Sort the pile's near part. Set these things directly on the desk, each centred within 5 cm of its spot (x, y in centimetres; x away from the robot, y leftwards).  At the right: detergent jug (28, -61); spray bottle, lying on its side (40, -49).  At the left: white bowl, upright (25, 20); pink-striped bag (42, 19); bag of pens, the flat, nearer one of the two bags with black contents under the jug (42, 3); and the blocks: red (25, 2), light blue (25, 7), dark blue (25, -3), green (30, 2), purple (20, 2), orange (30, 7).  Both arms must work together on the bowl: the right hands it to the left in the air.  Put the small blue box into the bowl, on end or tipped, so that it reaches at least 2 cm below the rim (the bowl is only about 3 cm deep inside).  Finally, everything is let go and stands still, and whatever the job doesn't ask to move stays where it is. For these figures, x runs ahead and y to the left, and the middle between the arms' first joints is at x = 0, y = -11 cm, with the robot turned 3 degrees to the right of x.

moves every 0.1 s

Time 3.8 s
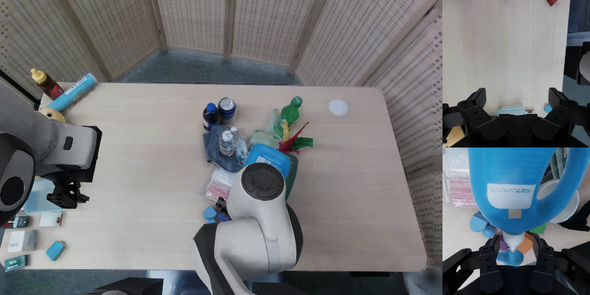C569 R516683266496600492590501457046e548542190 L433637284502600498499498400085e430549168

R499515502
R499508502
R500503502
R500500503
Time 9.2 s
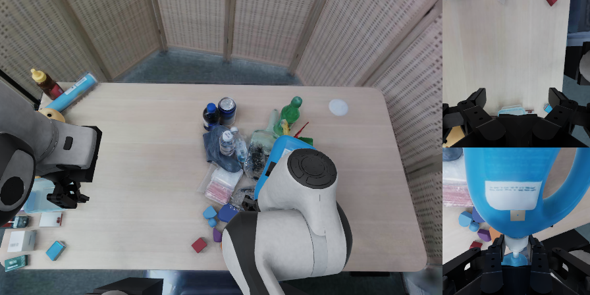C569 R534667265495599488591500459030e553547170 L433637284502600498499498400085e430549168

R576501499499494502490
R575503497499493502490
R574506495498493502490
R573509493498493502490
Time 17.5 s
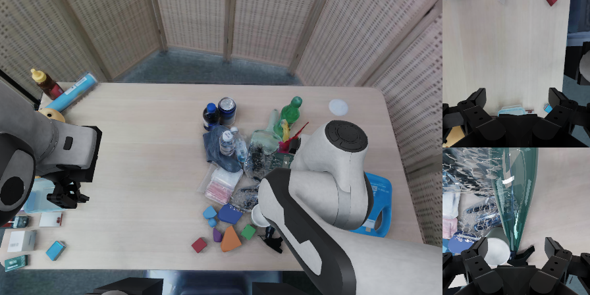C569 R551676283496600491597501477077e552541196 L433637284502600498499498400085e430549168

R497499498
R498499498
R499499498
hold
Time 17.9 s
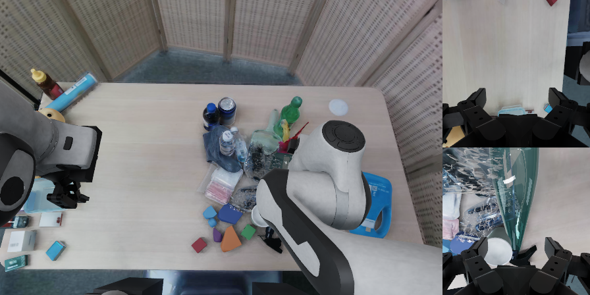C569 R550676283497600491597501476077e552541196 L433637284502600498499498400085e430549168

R502499499
R502499499
R500511500
R499523501
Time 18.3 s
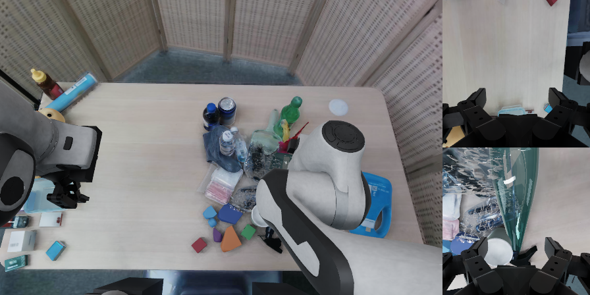C569 R550676283497600492597501475077e553541197 L433637284502600498499498400085e430549168

R498538501
R498549500
R499555499
R500557500
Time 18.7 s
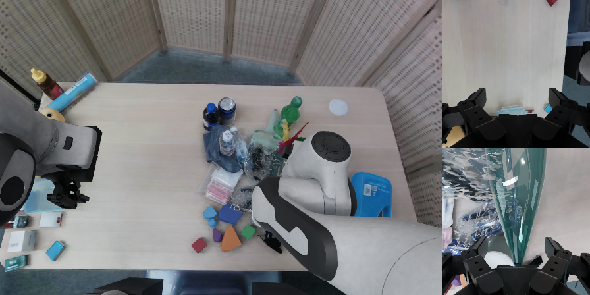C569 R549688284497600492597501475077e553542209 L433637284502600498499498400085e430549168

R500551500
R501544501
R501535502
R502528504
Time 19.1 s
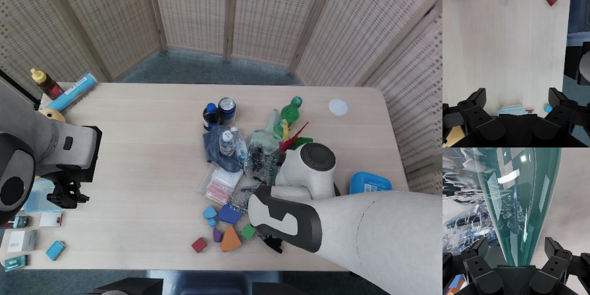C569 R549701283497600491597501475077e555545223 L433637284502600498499498400085e430549168

R503518505
R504511505
R505505505499500500460
R505502505500500500460
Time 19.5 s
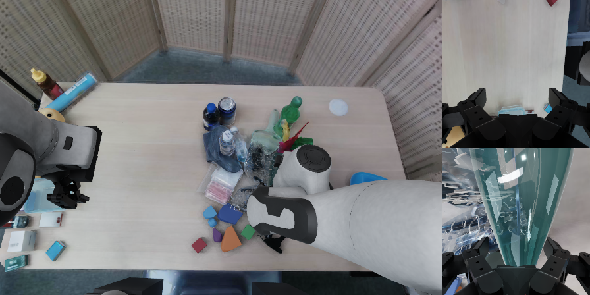C569 R548704283496600491597501475070e555546228 L433637284502600498499498400085e430549168

R506501505500500500460
R506502504500500500460
R506502502500500500460
R506503501499500500460
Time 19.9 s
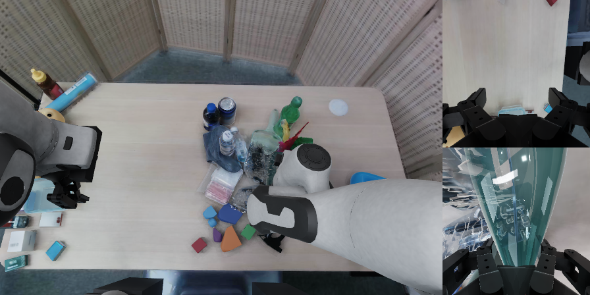C569 R548704284496600491597501475051e555546228 L433637284502600498499498400085e430549168

R506503501499500500460
R506503501499500500460
R510496495
R514489489
R519480483
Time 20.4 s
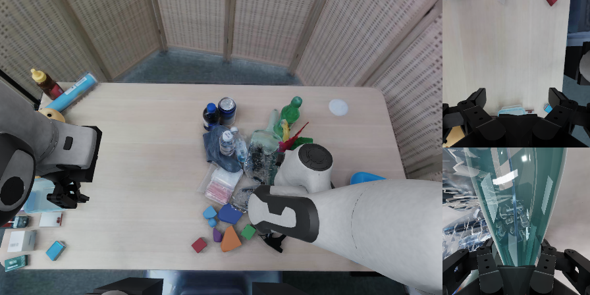C569 R549703283496600491597501474051e555546227 L433637284502600498499498400085e430549168

R523471478
R521467480
R518467483
R512474488
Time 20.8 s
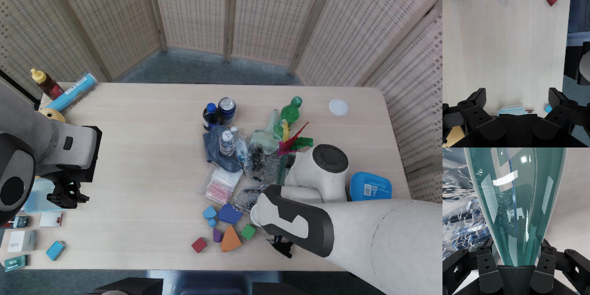C569 R554697280497599490596500473051e555543218 L433637284502600498499498400085e430549168

R507482490
R505489491
R504493492
R503495493
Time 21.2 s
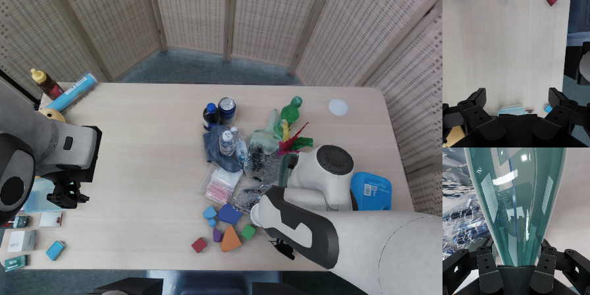C569 R555695279497600491596500474051e555542214 L433637284502600498499498400085e430549168

R503495494
R503495494
R503495494
R503495494
R503494494
R503494495
R503494495
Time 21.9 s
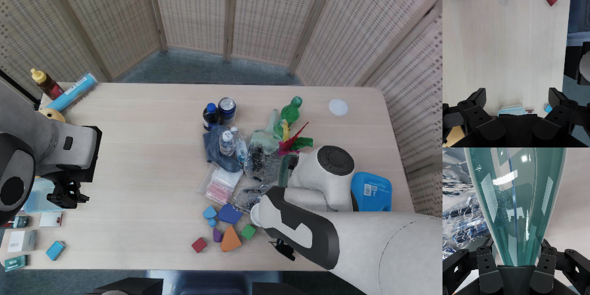C569 R555695278497599490597501474051e555542213 L433637284502600498499498400085e430549168

R503495496
R503496496
R503496496
R503496496
R503496496
R503496497
R503496497
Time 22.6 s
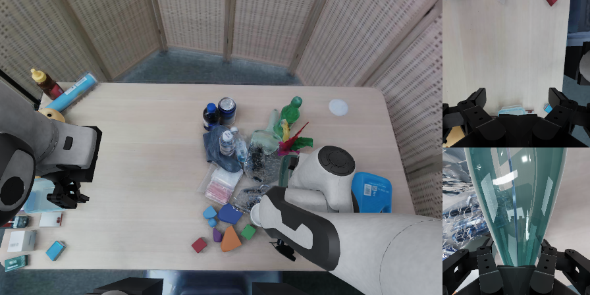C569 R555694278497599490597501474051e555542213 L433637284502600498499498400085e430549168

R503496497
R502497497
R502497497
R502497498
R502497498
R502497498
R502497498
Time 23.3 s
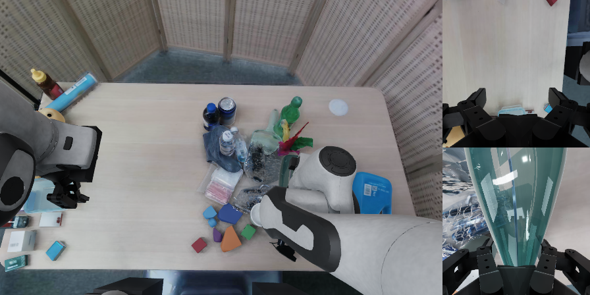C569 R555694278497599490597501475051e555542212 L433637284502600498499498400085e430549168

R502497498
R502498498
R501498499
hold
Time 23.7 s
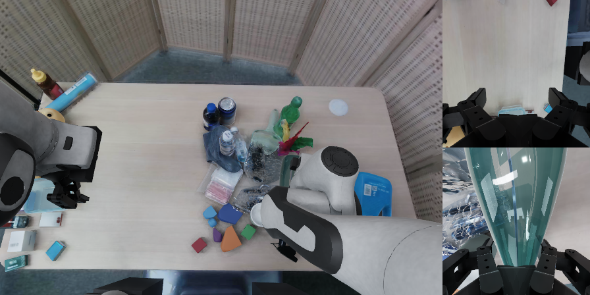C569 R556693278496599490597501475051e555542211 L433637284502600498499498400085e430549168

hold
R510499507
R521497514500501500490
R539495528
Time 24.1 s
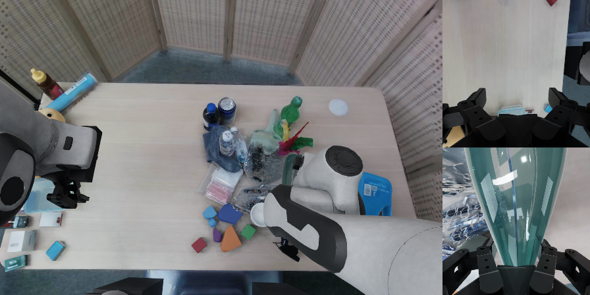C569 R559693279496600491597502474051e556542211 L433637284502600498499498400085e430549168

R553494540500502499490
R563498549
R567504552498501499490
R557517547
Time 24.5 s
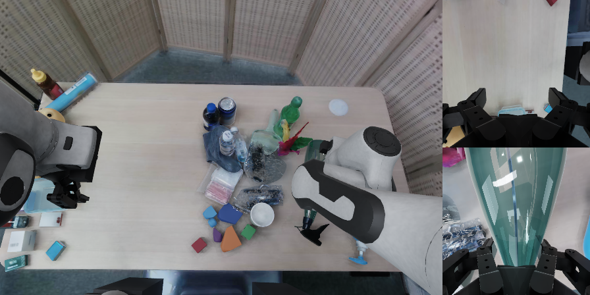C569 R576689290496600494596502471051e560543216 L433637284502600498499498400085e430549168

R547528542497500499490
R530538532497499499490
R517543524497498499490
R508541518498498499490
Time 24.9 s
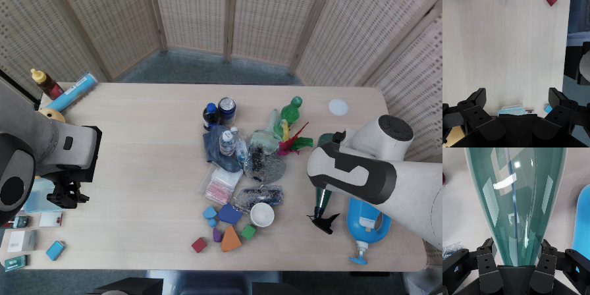C569 R585695297495600491595502470051e565547228 L433637284502600498499498400085e430549168

R504538514
R504527511
R503519511
R503512511501498498520
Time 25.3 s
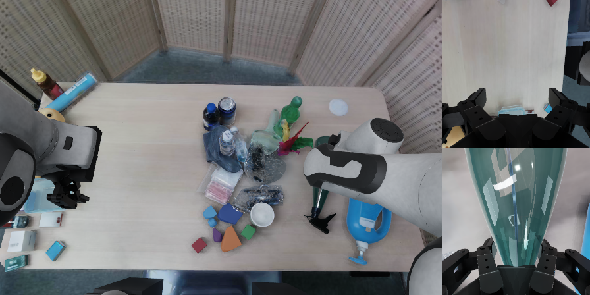C569 R586701297495599490595502470051e567550234 L433637284502600498499498400085e430549168

R503508511501498498520
R503507510501498498520
R503508509501498498514
R501506503500498498506
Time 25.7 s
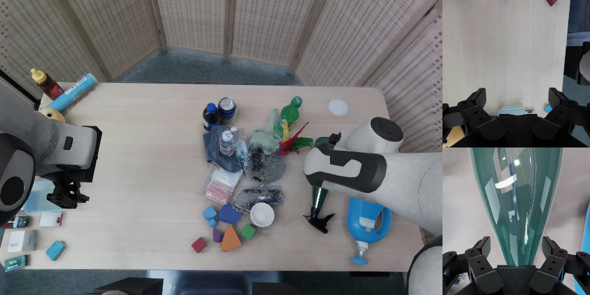C569 R586701298495599490595502470070e567550234 L433637284502600498499498400085e430549168

R499504497
R499504497
R499504498
R500503499
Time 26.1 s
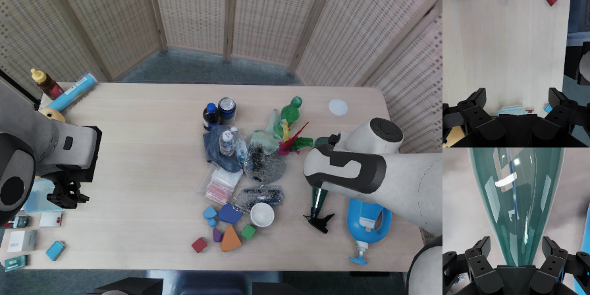C569 R586701297495599490596502471071e567550234 L433637284502600498499498400085e430549168

R500503500
R500503500
R500503500
R500503500
R500503500
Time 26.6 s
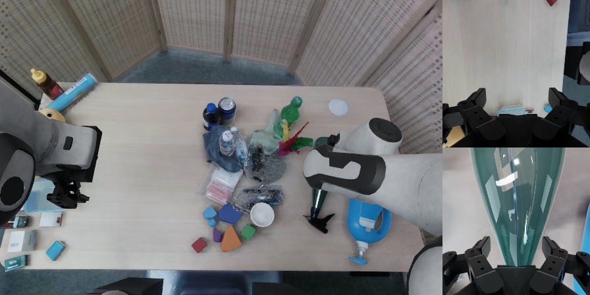C569 R586702297496599490596501472071e567550234 L433637284502600498499498400085e430549168

R499503501
R499502501
R499502501
R499501502
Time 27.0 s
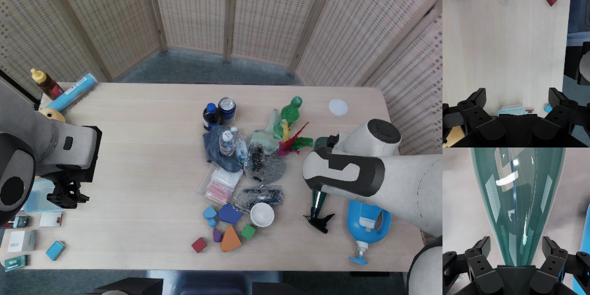C569 R586702297496599490596501473071e567549233 L433637284502600498499498400085e430549168

R499501502
R498487499
R498473497
R494452495
R490435492
R473436484501491500514
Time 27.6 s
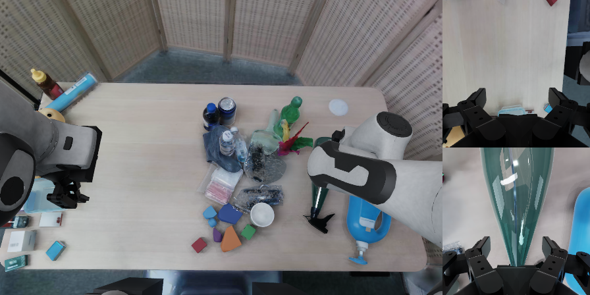C569 R586691297497600491596501473072e564546225 L433637284502600498499498400085e430549168

R457444476502480500514
R435462464502471500512
R423476456501465500500
R417487451501464501500
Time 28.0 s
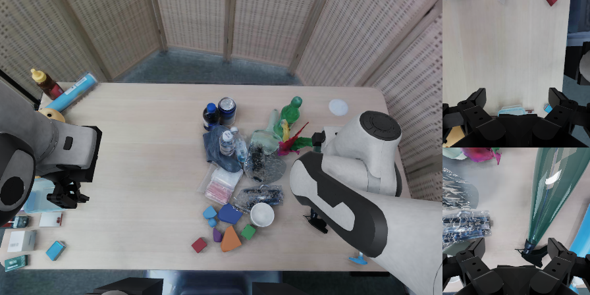C569 R569679290500600492600500501085e556542206 L433637284502600498499498400085e430549168

R416492450502465501500
R422494453502469502500
R428496457502472502500
R444496467502479502500
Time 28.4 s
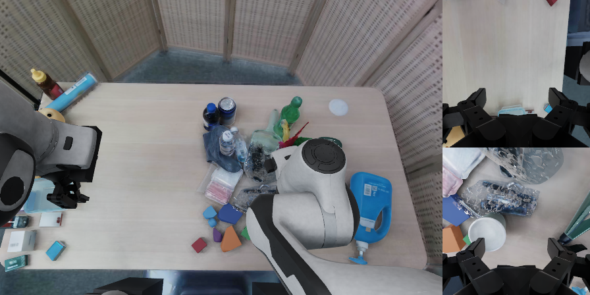C569 R545679277503600494595499532085e553542191 L433637284502600498499498400085e430549168

R457497475502484502500
R475498486501490502500
R487499493500495503500
R494499497500498503500
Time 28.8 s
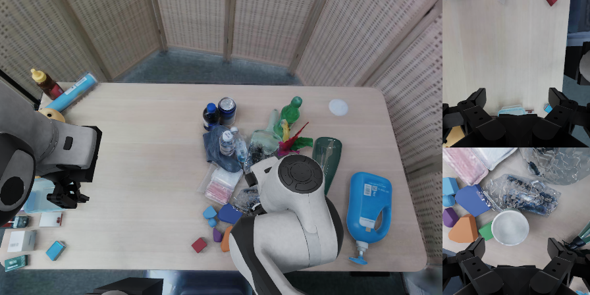C569 R538678272503600496591499542085e553542185 L433637284502600498499498400085e430549168

R495500499
R495500499
R495500499
R495500499
R495499500
R495499500
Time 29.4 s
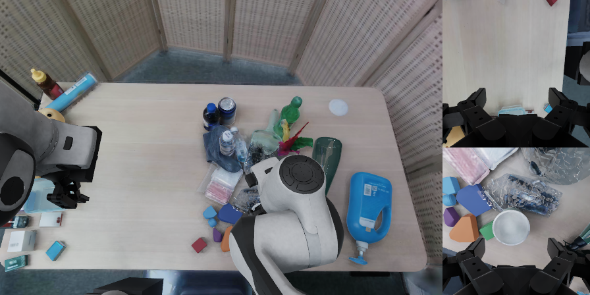C569 R538678272503600496591500542085e553542185 L433637284502600498499498400085e430549168

R496499500
R496500500
R497500500
R497500500
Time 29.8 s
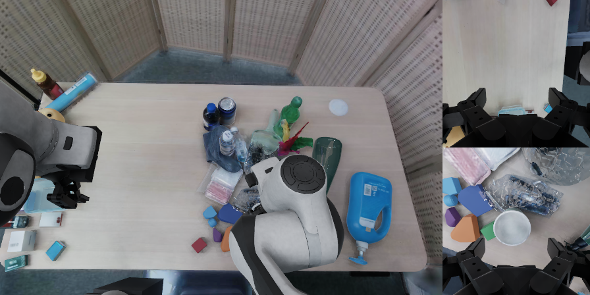C569 R538678272502600495591500542085e553542185 L433637284502600498499498400085e430549168

R497500500
R498500500
R498500500
R498500500
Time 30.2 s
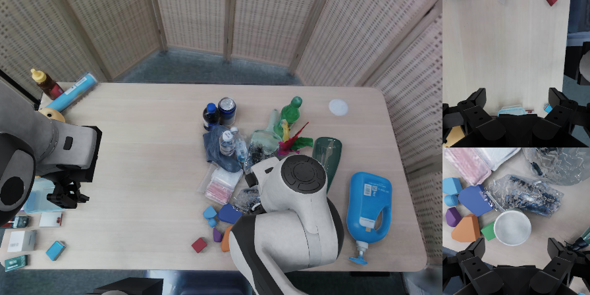C569 R537678272501600495591501542085e553542185 L433637284502600498499498400085e430549168

R498500500
R498500500
hold
hold
hold
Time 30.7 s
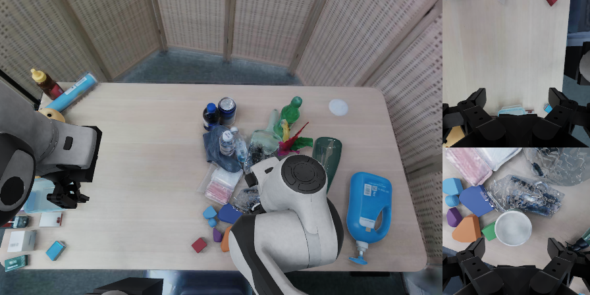C569 R537678272501600495591501542085e553542185 L433637284502600498499498400085e430549168

hold
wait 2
R496508502500499500500
R492516504500497500500
R493528503
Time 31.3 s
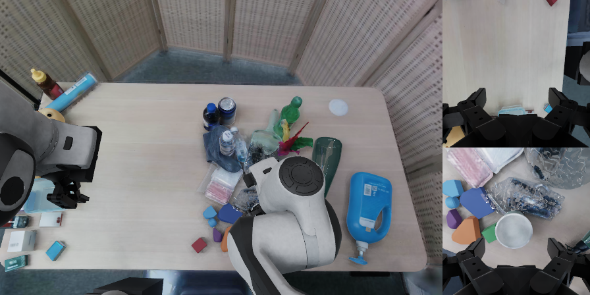C569 R536679273501600497590500544085e552542187 L433637284502600498499498400085e430549168

R494537502
R498539500
R500537498497500500500
R501532498497501499500
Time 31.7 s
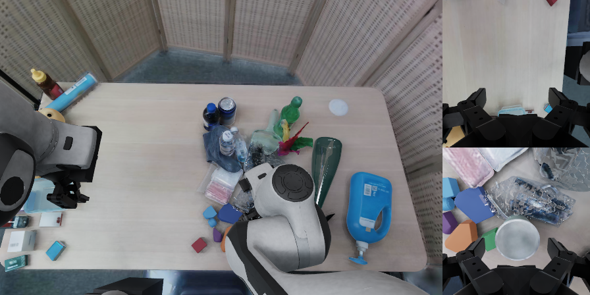C569 R535688272500600497589501545085e551541197 L433637284502600498499498400085e430549168

R502528498
R503520499
R503513501
R503508502
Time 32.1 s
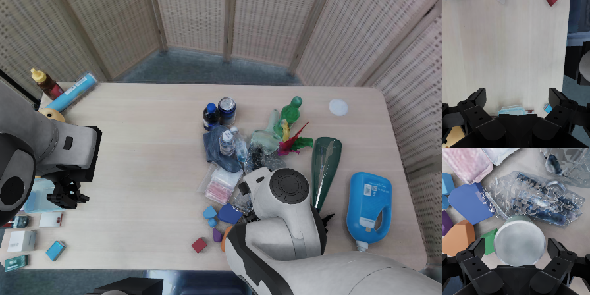C569 R535693271500600496589502545085e551541204 L433637284502600498499498400085e430549168

R503505503
R503504503
R503504503
R502504503
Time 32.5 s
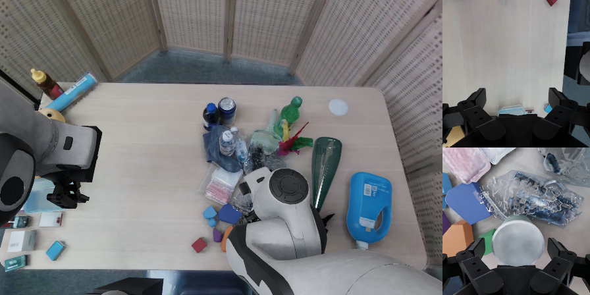C569 R536694271501600496589501545085e550541205 L433637284502600498499498400085e430549168

R500503502
R499502503
R498500503
R498500503
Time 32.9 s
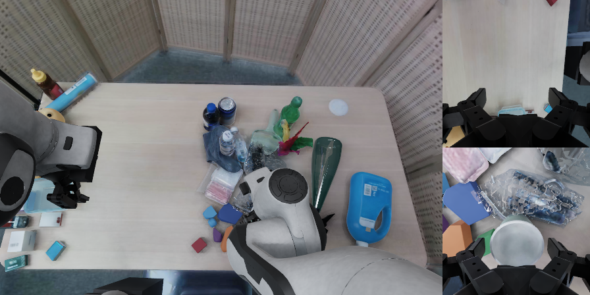C569 R536694271502600496590500544085e550542206 L433637284502600498499498400085e430549168

R499500503
R499500502
R499500502
R499500502
R499500502
R499500502
R499500502
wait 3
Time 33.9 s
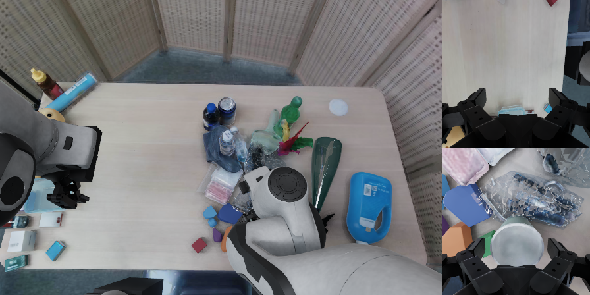C569 R535694272502600496590501544085e550542207 L433637284502600498499498400085e430549168

hold
hold
R500499500500500500460
R500499500500500500460
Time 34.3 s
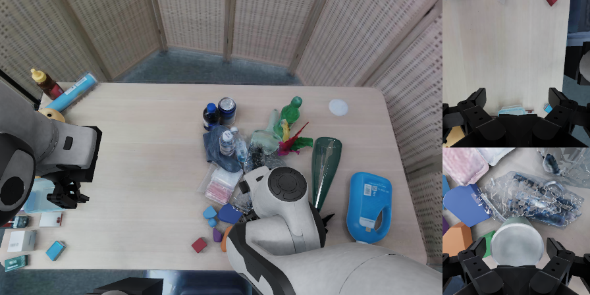C569 R535694272502600496590501544078e550542207 L433637284502600498499498400085e430549168

R500499500500500500460
R500499499500500500460
R500499499500500500460
R501500499500500500460
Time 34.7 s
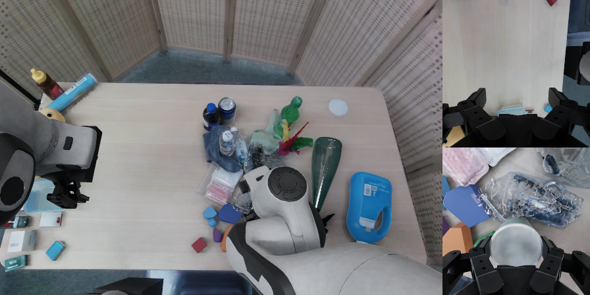C569 R535694272501600496590501544064e550542206 L433637284502600498499498400085e430549168

R501500499500500500460
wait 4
R501489497
R501477496
R501463496
R500452497
